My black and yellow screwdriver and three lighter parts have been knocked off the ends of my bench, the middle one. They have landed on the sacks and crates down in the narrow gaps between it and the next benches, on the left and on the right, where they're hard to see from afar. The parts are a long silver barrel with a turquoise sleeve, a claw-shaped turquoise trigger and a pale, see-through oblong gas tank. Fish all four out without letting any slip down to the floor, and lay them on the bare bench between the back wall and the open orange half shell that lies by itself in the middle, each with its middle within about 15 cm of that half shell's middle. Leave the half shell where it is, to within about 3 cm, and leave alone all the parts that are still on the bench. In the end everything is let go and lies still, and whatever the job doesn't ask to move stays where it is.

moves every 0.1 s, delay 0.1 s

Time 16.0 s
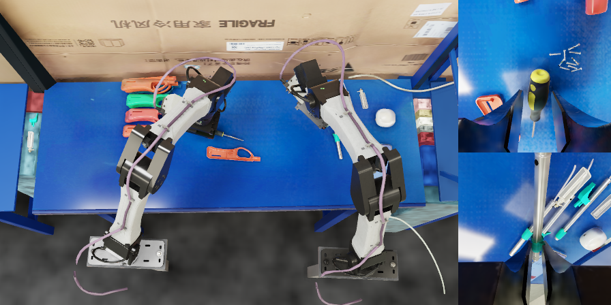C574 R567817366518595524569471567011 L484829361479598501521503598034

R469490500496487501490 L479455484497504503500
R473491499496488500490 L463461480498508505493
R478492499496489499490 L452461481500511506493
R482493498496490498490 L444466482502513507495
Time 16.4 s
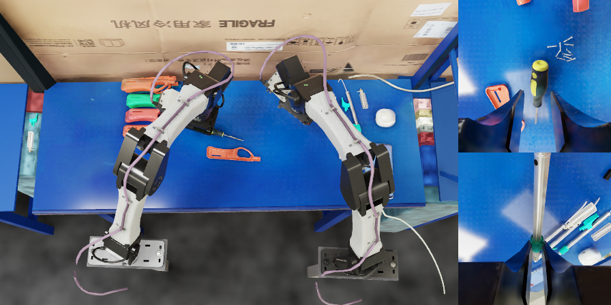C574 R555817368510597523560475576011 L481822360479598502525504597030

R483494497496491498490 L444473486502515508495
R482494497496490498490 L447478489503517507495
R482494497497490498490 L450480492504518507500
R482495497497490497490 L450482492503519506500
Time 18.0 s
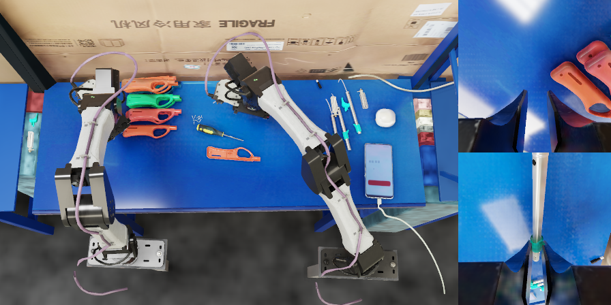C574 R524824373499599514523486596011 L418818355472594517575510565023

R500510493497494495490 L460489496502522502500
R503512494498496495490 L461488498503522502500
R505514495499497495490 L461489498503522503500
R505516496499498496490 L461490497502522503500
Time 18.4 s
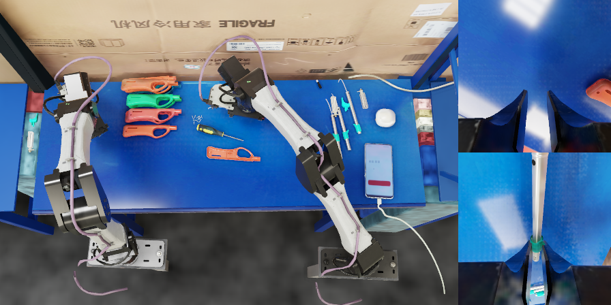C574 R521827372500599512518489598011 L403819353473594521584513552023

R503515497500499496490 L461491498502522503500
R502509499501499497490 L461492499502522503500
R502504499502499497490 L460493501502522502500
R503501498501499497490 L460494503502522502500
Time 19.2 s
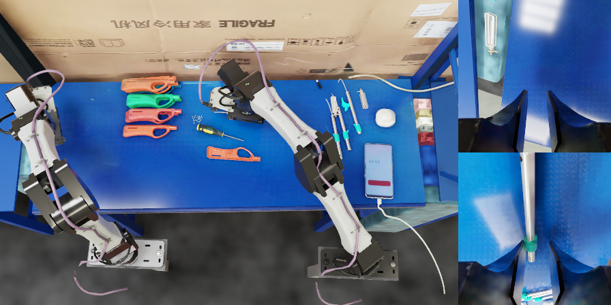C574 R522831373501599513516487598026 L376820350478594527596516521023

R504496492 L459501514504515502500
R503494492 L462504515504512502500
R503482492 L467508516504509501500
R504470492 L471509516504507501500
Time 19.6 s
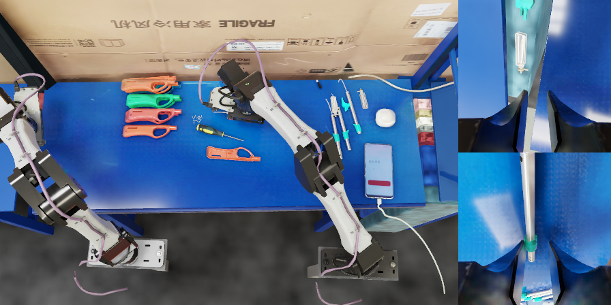C574 R521831373501599513516487598027 L363825351480594529598517510023

R510459492499501498500 L481503515505505501500
R518456490499502498500 L490496512505504501500
R534462485498504498500 L496489510505503501500
R543459483499506500500 L497488510505502501500
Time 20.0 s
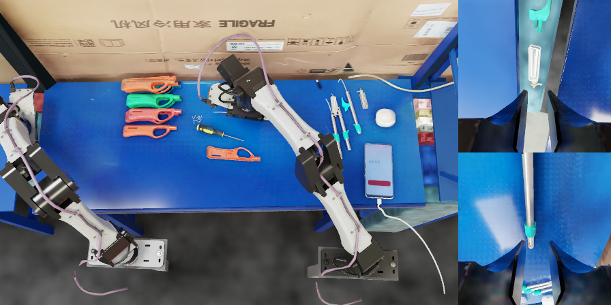C574 R521825372499599511516489598027 L358829353481594530598518507023

R547455487502507502500 L498488509504501500500
R545454496507509506500 L498488508504501500500
R543461498509510508500 L498488508504501500500
R540468496508509507500 L498488508504501500500
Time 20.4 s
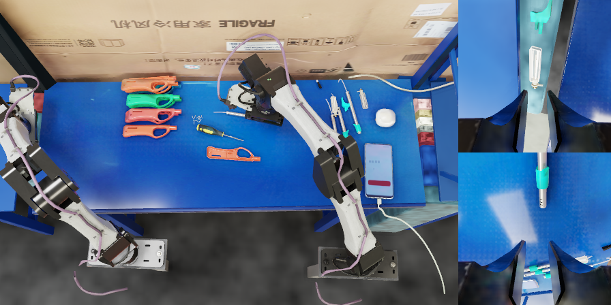C574 R535818366499600507523493597027 L357829353481593530598518507023

R540474497508511508500 L498489508504501500500
R539476498509512508500 L498488508504501500500
R538478496509512508500 L499490507503501500500
R526478499509509506500 L500491505
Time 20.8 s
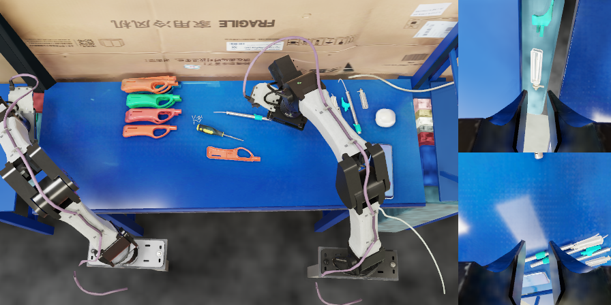C574 R548815363494599509534493594027 L357828354481593531598518507023

R520479500509508506500 L500492505
R518482499508508505500 L500492504
R520484497507508505500 L500492504
R521482498507508504500 L500492505
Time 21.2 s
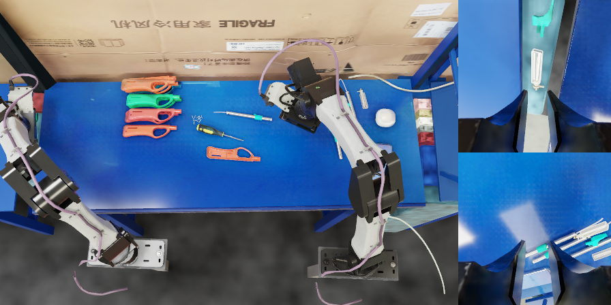C574 R554814361490599513541492591027 L357828354481593531598518507023

R517481499507507503500 L500492505
R514482499507506503500 L500492504
R513483498506506503500 L500492504
R513484497505506502500 L500492504
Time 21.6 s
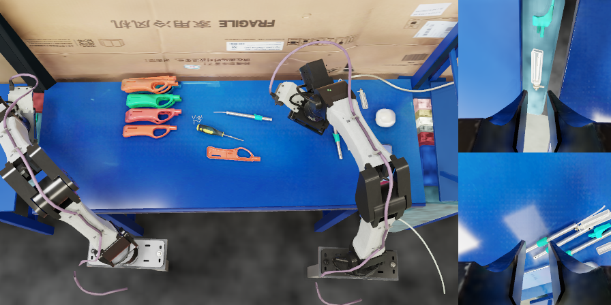C574 R559814360488598515545492589027 L357828354481593531598518507023

R514483497506506502500 L500492504
R512483497506506502500 L500492504
R510483497505505501500 L500492504
R507483499505504501500 L500493504
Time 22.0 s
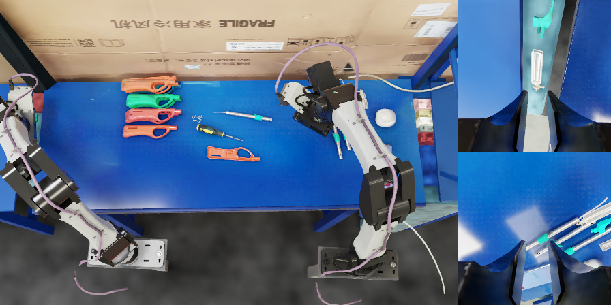C574 R561814360486598516548492588027 L357828354481593532598518506023

R506485499505504500500 L501495502
R506485499505504500500 L502497500
R506485499505504500500 L503498498
R506485499505504500500 L503498498
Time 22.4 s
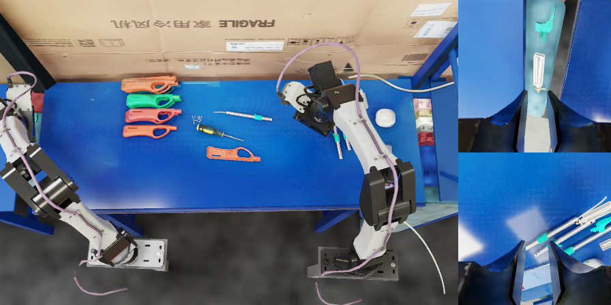C574 R561813360486598516548492587027 L356827356481592534598518506023

R506485499505503500500 L502498498
R506485499505503500500 L502498498
R506486499504503500500 L502498498
R506489499504503500500 L502498498
R506490499503503499500 L503498498
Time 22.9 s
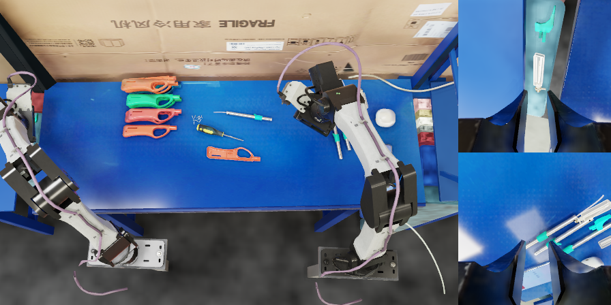C574 R561812360486597518549491587027 L356827356481592534598518506023

R506490499503503499500 L502498498
R505489500503503499500 L502498499
R505489500503502499500 L501498499
R506489500503502499500 L501498499
R505489500503502499500 L501498499
R505489500503502499500 L501498499
R505489500503502499500 L501498499
R505489500503502499500 L501498499
R505489500503502499500 L501498500
R505490500503502499500 L501498500
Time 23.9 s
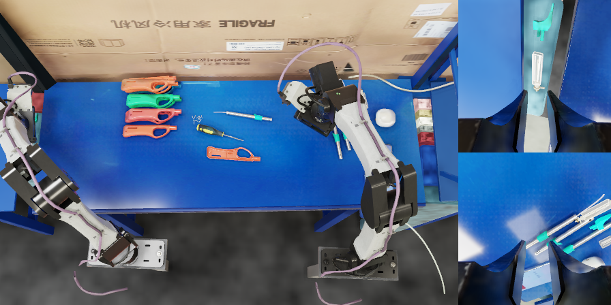C574 R561812360486597518549491587027 L357827355482593533598517506023

R505492500503502499500 L500498500
R505496500 L500498500
R504500500 L500497500
R505501499 L500497500
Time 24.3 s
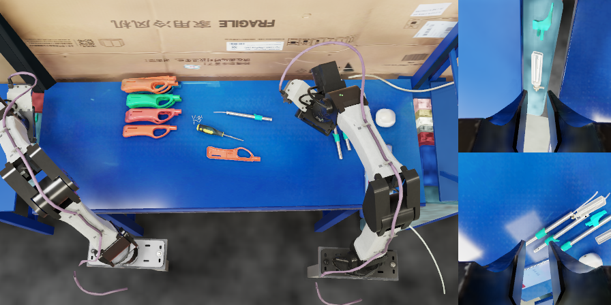C574 R562809360485597521550489586027 L357827355482593533598517506023

R505501499 L500498500
R505501499 L498505503502501499500
R504502499 L496512505503502499500
R504502499 L494518507503502499500
R504501499 L493523508502502499500
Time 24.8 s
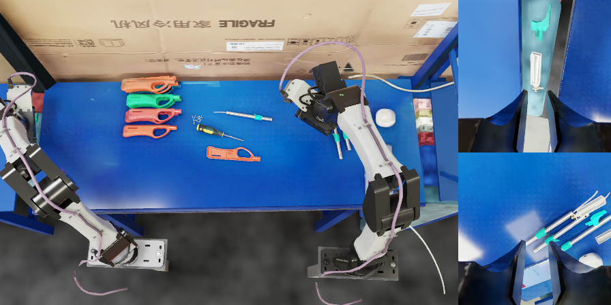C574 R562809360485597521550489586027 L357827355483592534599516505023

R503501499 L495524506
R503501499 L495524505
R503501499 L494521505
R503502499 L494519505
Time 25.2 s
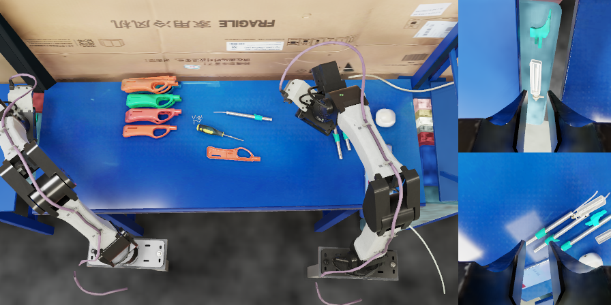C574 R562809360485597521550489586027 L356831357485592535599515504023

R503502499 L495521504
R503501499 L496521503
R503501499 L497519502
R503501499 L498520501
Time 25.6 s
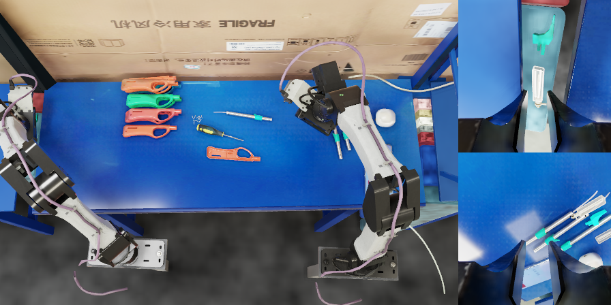C574 R562809360485597521550489586027 L355833358484592536599516504023

R503501499 L499522501
R503501499 L499521500
R503501499 L499520499
R502501499 L499518499
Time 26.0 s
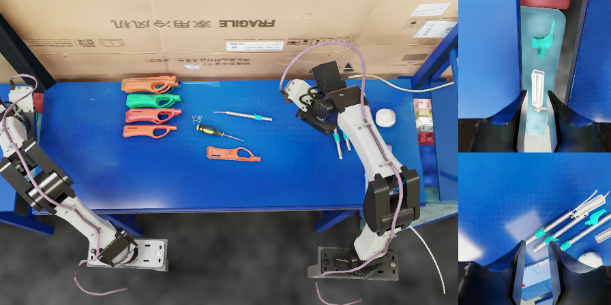C574 R562809360486597521551489586027 L355834358485592536599515504023

R501501499 L499518499
L499517499
L499517499
L499517499
L499517498
L499517499
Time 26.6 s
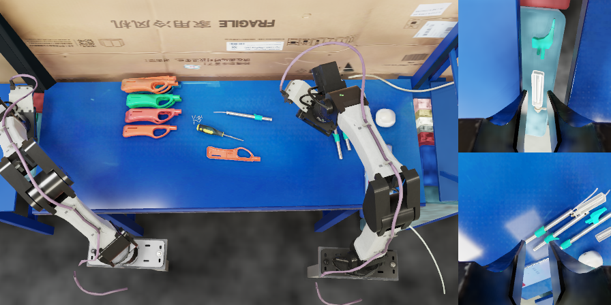C574 R563810360486597521551489585027 L355835358485592537599515504023

L499515498
L499512498
L499511498
L499511498
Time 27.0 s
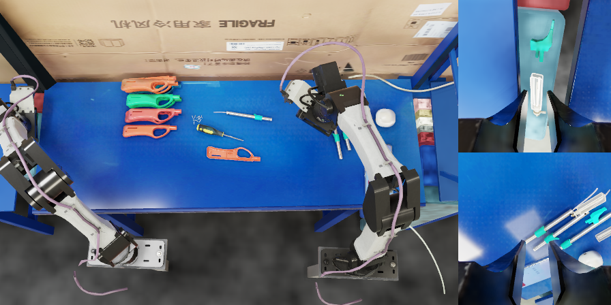C574 R563810360486597521551489585027 L355836358485592537599515504023

L499511498
L499510498
L499507497
L499506497
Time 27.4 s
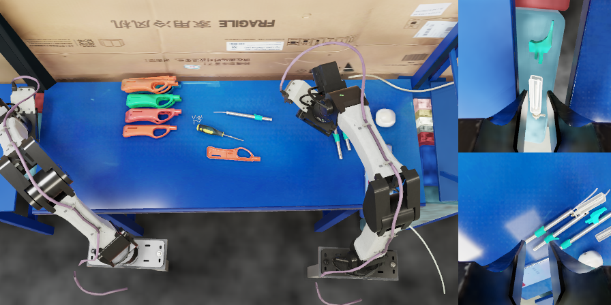C574 R563810360486597521551489585027 L355837359485592537599515504023

L499506497
R505499498500503501500 L499506497499499500478
R511498495500507502500 L499505497499499500478
R522495492501513504500 L498501499499499502488
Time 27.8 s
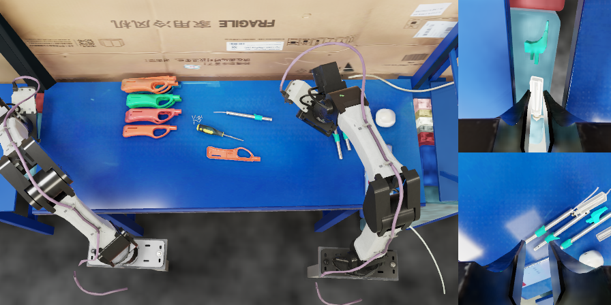C574 R563810359487597521552489585027 L356837359487592537599513503014

R530492491502518506500 L501498499499499502488
R533491491503521507500 L502491499499499502488
R531491492504522508500 L504484498
R528492492504522509500 L504473496
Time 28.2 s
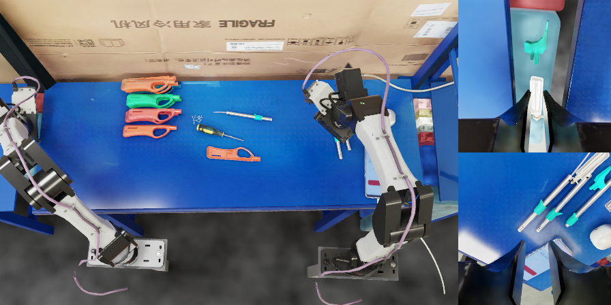C574 R575807354489596524567489573027 L356837359487592537599513503014

R526493492504521509500 L504461494
R526492493504521510500 L509449492
R525492494504521510500 L513439492500501502490
R522493495504519510500 L523439495501503502490
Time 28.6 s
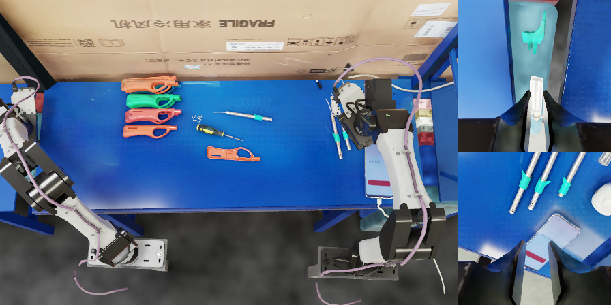C574 R586804349491595530584491554027 L357834356487593535599513503014

R519494496504517509500 L534445497501506502490
R515495497503514509500 L540456497500507501490
R515495498503513509500 L548469494498510500490
R516495498503513509500 L552478491497511499490
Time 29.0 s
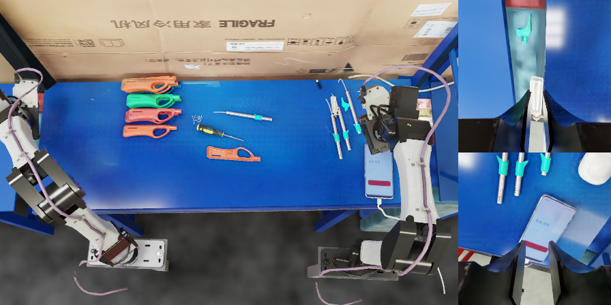C574 R595802345493593535593494535027 L364820358486591539599516498013

R515496496503512508500 L551482491497512499490
R506498499503508507500 L550483494498514500490
R498499501502503505500 L550483497499516500490
R494500504501500505500 L549485498500516500490
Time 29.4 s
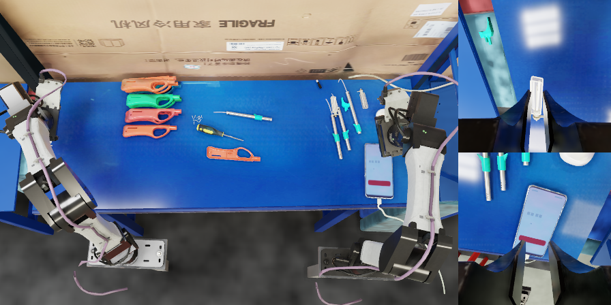C574 R601800343495592538597497522027 L379818357491592539598515485013

R494501505501499504500 L551486498500517500490
R494501505501498504500 L552487498500517499490
R495501505501498504500 L551487499500517499490
R495501505501498504500 L551487499501517499490
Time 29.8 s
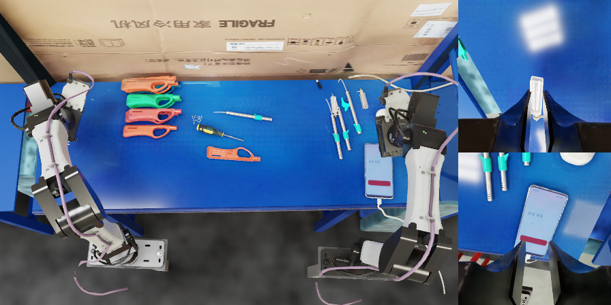C574 R601800342494592538598497521027 L393817357497592539594516469013

R495501505501498504500 L552488498501517498490
R495501505501499503500 L551488497500517498490
R495501505501499503500 L551488498501517498490
R496501505501499503500 L551489497500517498490
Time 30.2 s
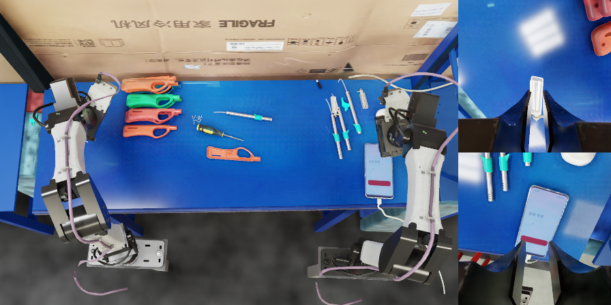C574 R601800342494592538598498521027 L407817359504592539587516453013

R496501505501498503500 L550489495500517498490
R496501505501498503500 L550488496500517498490
R496501505501498503500 L550489495500517498490
R496501505501498503500 L549489494500517498490
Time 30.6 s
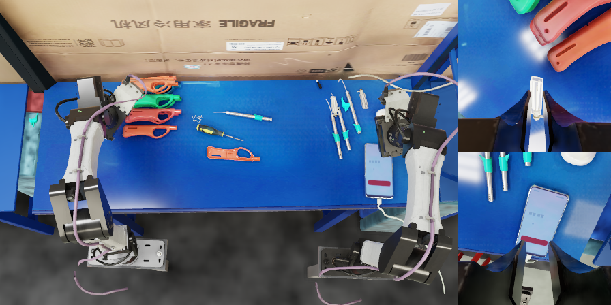C574 R601800342494592538598498521027 L422816360511592538577517438013

R496501505501498503500 L549490493499517498490
R496501505501499503500 L549489493499517498490
R498501505 L547489494499516498490
R499501504 L548489495500516498490
